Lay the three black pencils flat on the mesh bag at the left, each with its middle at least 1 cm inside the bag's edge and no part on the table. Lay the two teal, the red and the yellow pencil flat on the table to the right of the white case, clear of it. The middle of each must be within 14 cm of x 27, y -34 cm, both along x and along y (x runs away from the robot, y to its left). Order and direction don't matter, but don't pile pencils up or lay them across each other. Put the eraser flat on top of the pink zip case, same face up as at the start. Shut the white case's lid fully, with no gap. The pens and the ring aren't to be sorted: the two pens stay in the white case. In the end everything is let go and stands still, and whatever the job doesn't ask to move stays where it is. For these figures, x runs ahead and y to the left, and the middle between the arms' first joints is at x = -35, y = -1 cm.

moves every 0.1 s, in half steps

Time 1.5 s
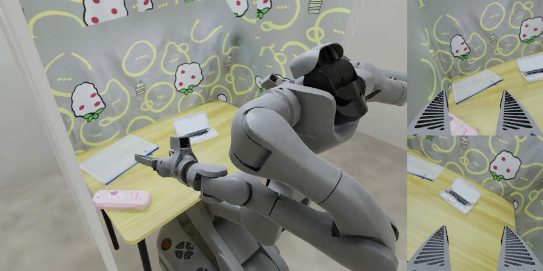C535 R552639504449566556547467582119e669603456 L453641425441534573580527553119e572610309

R497500500e499502502
R489500504497500503500e496506502
R477498509496498507500e492514504
R465496517497498510500e488520505
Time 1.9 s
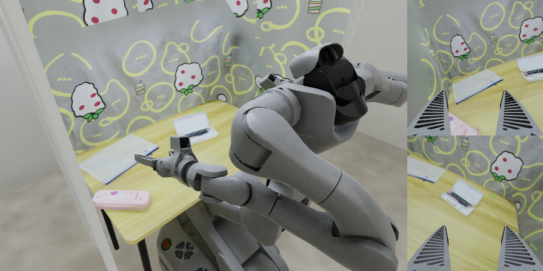C535 R548639505447566554547470583119e668605457 L453641425441534573580527553120e572610309

R455494522494496513500e481526510
R443490528494494516500e477530512
R435488531495494519500e470536517
R426484532493492520500e465538520
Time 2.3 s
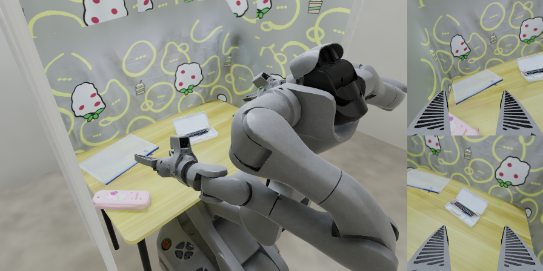C535 R537639509438562547545479587119e663611460 L453641425441534573580527553120e572610309

R419482534493490520500e458538528
R412480536493488520500e452536533
R406478534496486520500e448534537
R402476530497484519500e442532540
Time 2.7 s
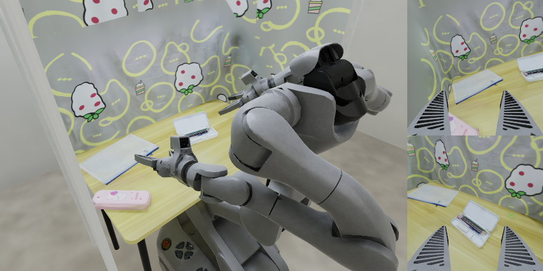C535 R519639513426556537538490592119e654618466 L453641425441534573580527553120e572610309

R398478524497480516500e436528545
R400478523500476513500e433522548
R401482519502474510500e432514550
R404488511502474507500e431508551
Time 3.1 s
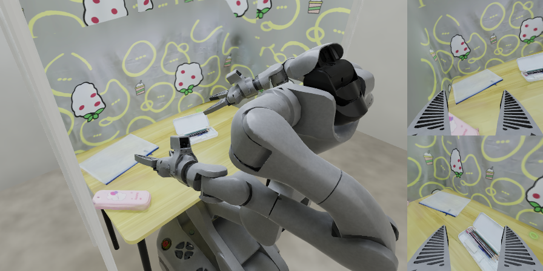C535 R499640514417552521521494598119e641622474 L453641425441534573580527553120e572610309

R410492508505472504500e429500553
R417498506507470498500e428492554
R426506504509470492500e428484554
R438508505512470489500e432476553
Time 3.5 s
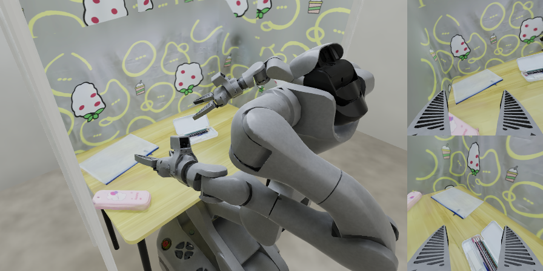C535 R485646512418557504498490599119e627621484 L453641425441534573580527553120e572610309

R452516507514470486500e438470549
R467520514514472483500e442466548
R484524523515474479500e446460546
R497526531516476474500e448456543
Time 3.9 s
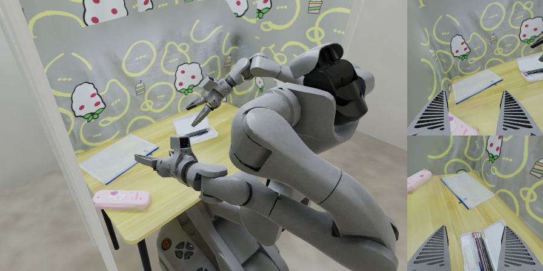C535 R481656513429570493475484595119e616615493 L453641425441534573580527553120e572610309

R511524540516480474500e454452539
R521518549516484474500e463452534
R532516555518486473500e466452531
R538510558515488473500e470454527
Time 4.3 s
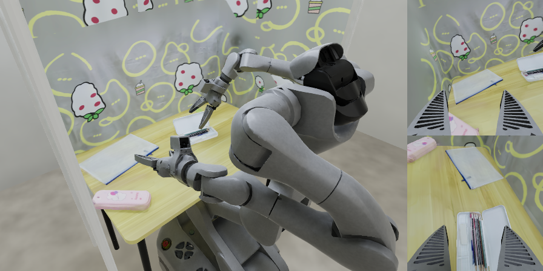C535 R488664521446584493460481590119e609606499 L453641425441534573580527553120e572610309

R542502556513492475500e475456523
R542498556514494478500e482460519
R540496552511496481500e486466517
R534494544509498484500e490472512
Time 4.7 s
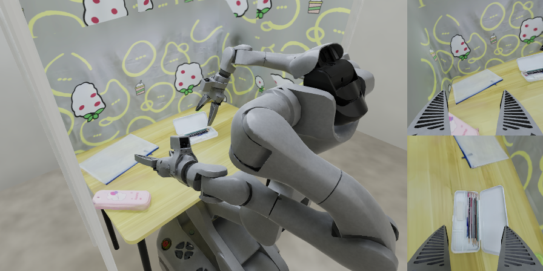C535 R498666531461592498453482586119e606599503 L453641425441534573580527553120e572610309

R525492532506498490500e492478509
R513492519505498494500e496488505
R507496511e499494502
R502498504
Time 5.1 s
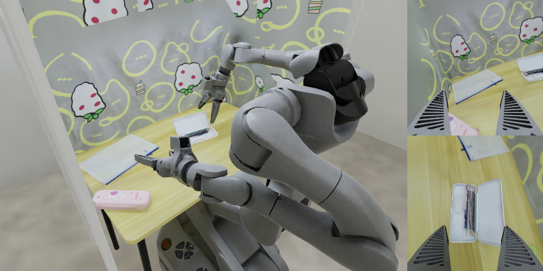C535 R500665534465594500451481585119e605597504 L453641425441534573580527553120e572610309

hold
hold
hold
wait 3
R511522496508504491460
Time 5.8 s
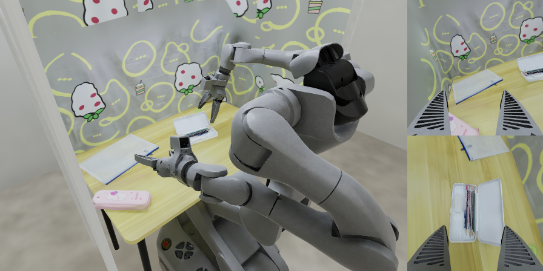C535 R501666535466594501452481586109e604597504 L453641425441534573580527553120e572610309

R522540492517506483460
R522544487522506480460
R519544490522506480460e471486504
R513540490520506483460e465484504
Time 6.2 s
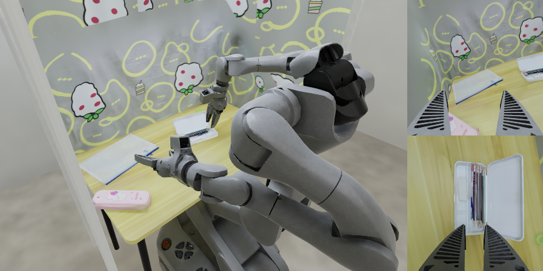C535 R507678533482597516453477585033e600597504 L453641425441534573580527553120e572610309

R507524501520506485471
R500522500512502492486
R493520499
R498524506
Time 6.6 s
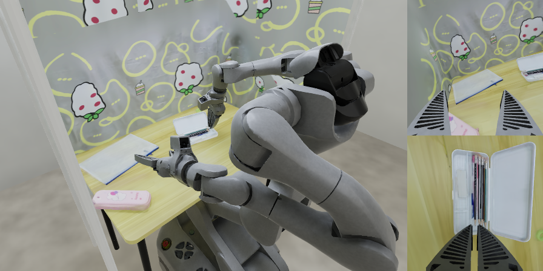C535 R508682533487596523453474584010e596597503 L453641425441534573580527553120e572610309

R496526505
R495514503e497500500
R494504500e499494502
R496498502
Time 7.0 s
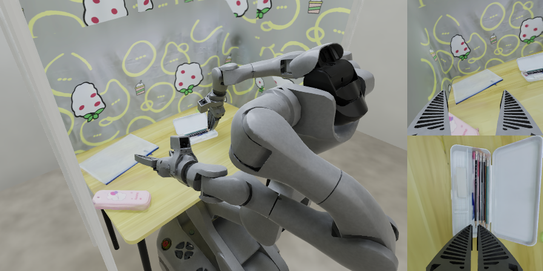C535 R508685534487596523453474584010e596598503 L453641425441534573580527553120e572610309

hold
hold
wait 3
R500506500
R500512500
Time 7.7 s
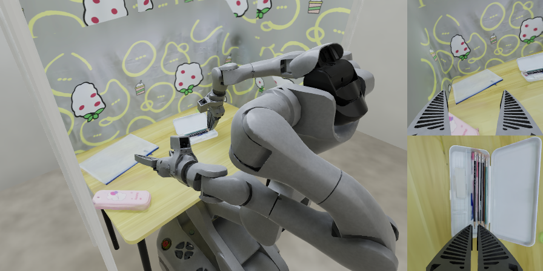C535 R507685534487596523453473584010e595598503 L453641425441534573580527553120e572610309

R500516500
R500512500
R500508500
R500506500
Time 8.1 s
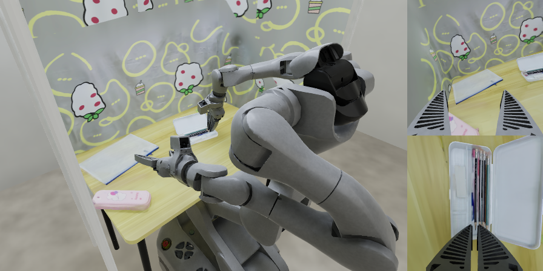C535 R507687534487596523453473584010e595599503 L453641425441534573580527553120e572610309

R500506500
R497506500
R497504500
hold
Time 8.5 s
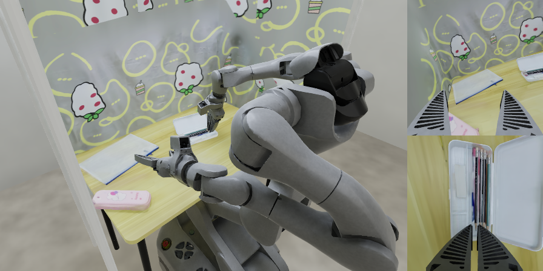C535 R507688534487596523453473584010e595599502 L453641425441534573580527553120e572610309

hold
R500502500
R499500502500502500495
R500500503500502500495
R500498503500500500495
R503498503
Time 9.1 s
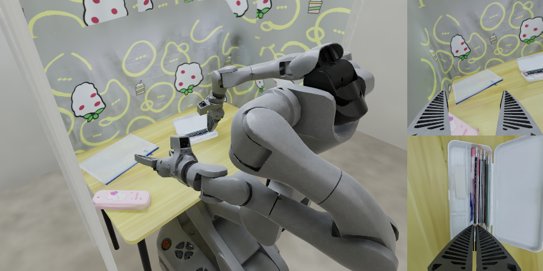C535 R507688534487596523453473584003e595599502 L453641425441534573580527553120e572610309

hold
hold
R500498500500500500507
hold
R502488501
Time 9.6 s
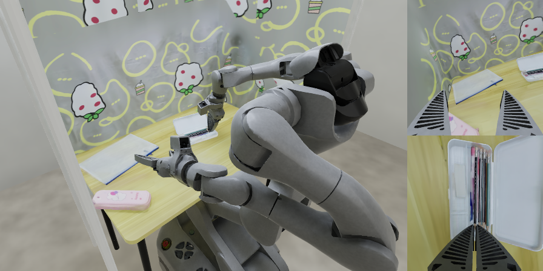C535 R507688534487596523453474584003e595599502 L453641425441534573580527553120e572610309

R503476503
R484464497503498503500
R465460489506496502500
R422474468509488505500
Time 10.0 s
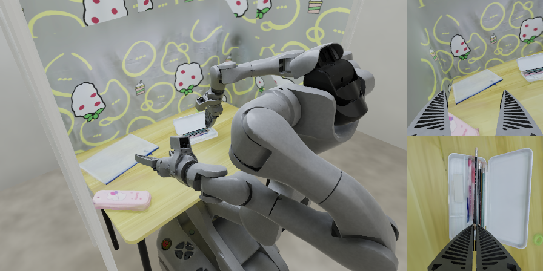C535 R502681533485596525451471582003e592597503 L453641425441534573580527553120e572610309

R387490454512482510500
R372502447514478512500
R375506444512478510500
R373506443511478512500
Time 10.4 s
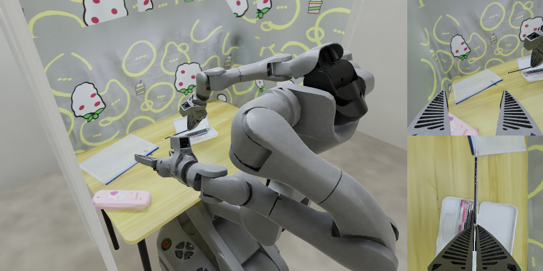C535 R477680524473591531443459571003e578600498 L453641425441534573580527553120e572610309

R370506443511478512500
R371506442512478510500
R371506442514478512500
R373504440514478512500
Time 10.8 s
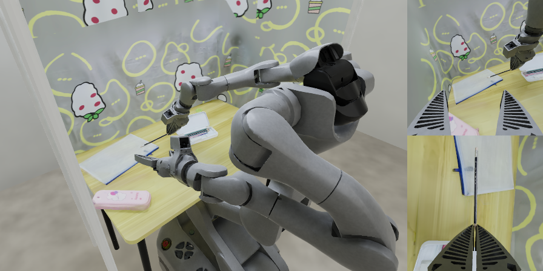C535 R451680514460585535438447558003e565603489 L453641425441534573580527553120e572610309

R373506440512478510500
R380508444512480510500
R392510448511482509500
R427520459506488505500
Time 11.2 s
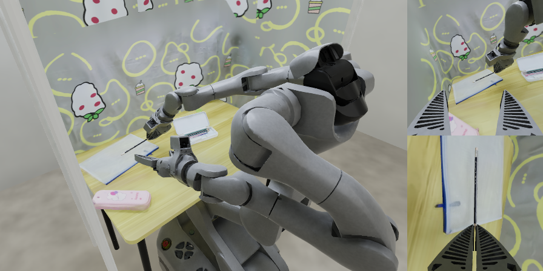C535 R429681505450579535435439545003e553606478 L453641425441534573580527553120e572610309

R455526473503492503500
R476532485
R484534491
R492522494
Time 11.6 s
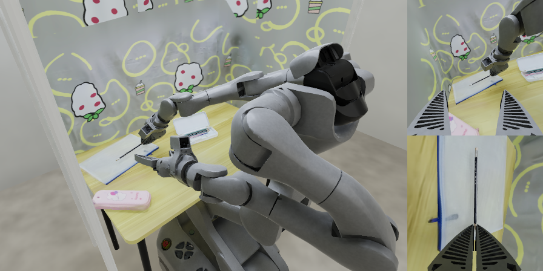C535 R423686503449578535435438543003e550607471 L453641425441534573580527553120e572610309

R498510496
R501504498502500501514
R500504500502500501514
R502506501500500500509
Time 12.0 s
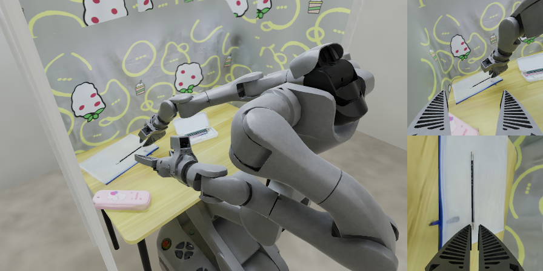C535 R423686502448578535435438543015e549608471 L453641425441534573580527553120e572610309

R503504503
hold
hold
hold
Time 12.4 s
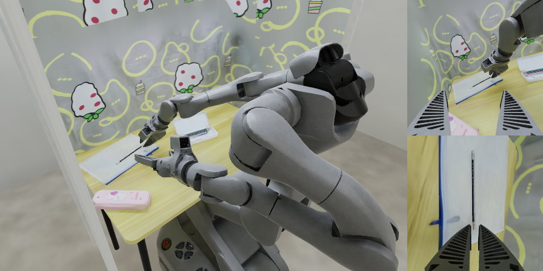C535 R423686502448578535435438543016e550608471 L453641425441534573580527553120e572610309

R512482502
R524462502
R555464518495508493523
R582474533488514487523
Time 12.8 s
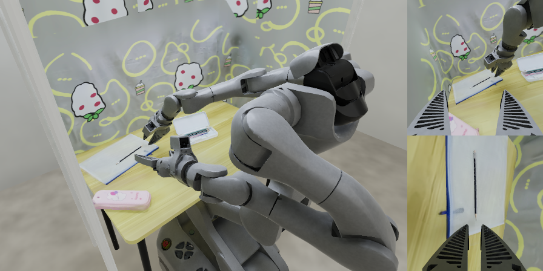C535 R431682503452581534434441547032e554606478 L453641425441534573580527553120e572610309

R606482545481518482512
R620484554479522482500
R626486559479522482500
R629486558477522481500
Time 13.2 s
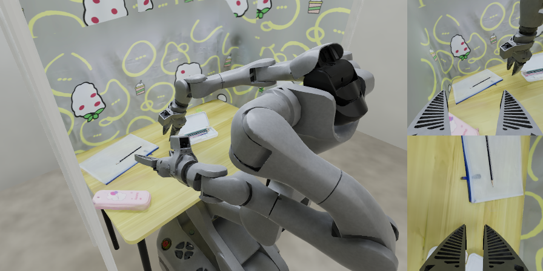C535 R456682512469591526434460563038e563600490 L453641425441534573580527553120e572610309

R627484557477522481500
R624484557480522480500
R625486556480522480500
R628488556480522480500
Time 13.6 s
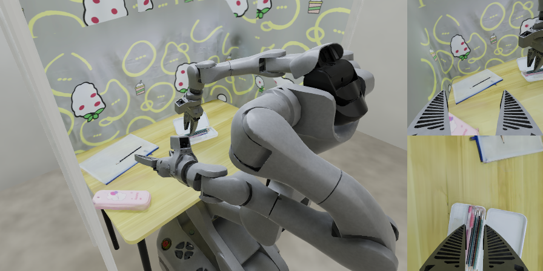C535 R482680521486598514440480578038e573593499 L453641425441534573580527553120e572610309

R616494548480520483500
R605498546480520483500e536456525
R583506535485516487500e523458519
R550494540492512494500
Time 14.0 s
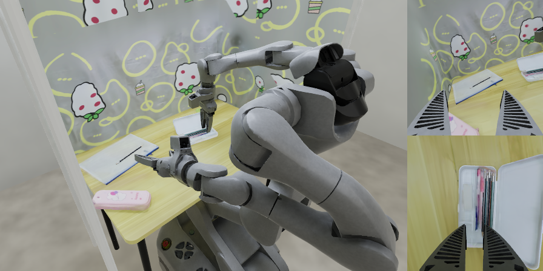C535 R503682529498600503449497586038e580588503 L453641425441534573580527553120e572610309

R527506520495506496500
R512520507
R504516498e499492502
R501506496e499488502
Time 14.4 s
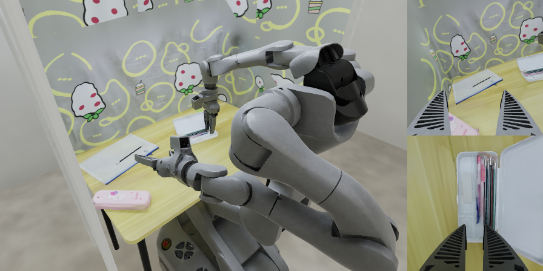C535 R506685530501600501451500587038e581587503 L453641425441534573580527553120e572610309

R489490504
R492494501
R493494499
R494494500
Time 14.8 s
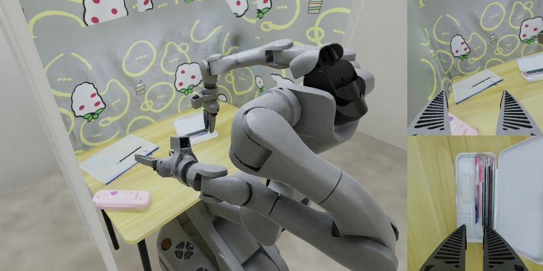C535 R506685531500600501451499587038e580586504 L453641425441534573580527553120e572610309

R494496500
R496498499
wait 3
R500500500
R501502498
R503504500
R503506500
R504508498e502484504
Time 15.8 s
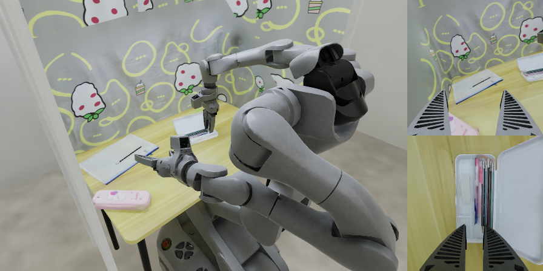C535 R506685530500600501451499587038e580586504 L453641425441534573580527553120e572610309

R504508498e502480504
R500498506
R502502504
R507508501
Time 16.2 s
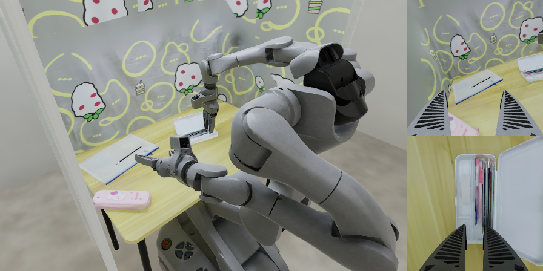C535 R505685531499600501451499587038e580584504 L453641425441534573580527553120e572610309

R508510499
R510510498
R510512498e503488503
R510512498e502488504
